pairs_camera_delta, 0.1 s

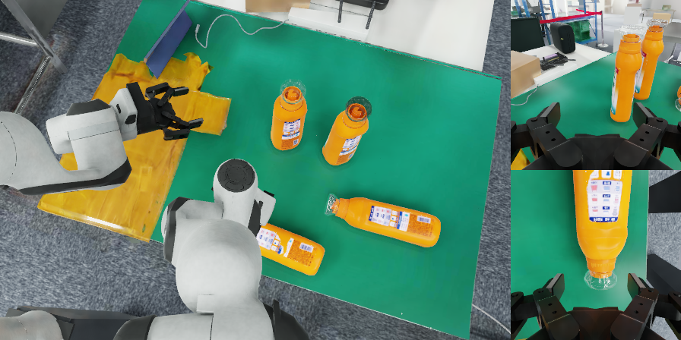R -56 113 1118, -7 32 95, -38 87 -32, 74. L -153 -157 1080, 85 -27 45, 42 86 -29, 85. Camera 1223, 0 -32 -95

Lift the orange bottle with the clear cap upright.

R: position x=-5 y=+4 z=+5 rotation rx=+0.1 ry=+2.7 rz=+0.7 grip=+1 | L: position x=+0 y=+0 z=+0 grip=-1
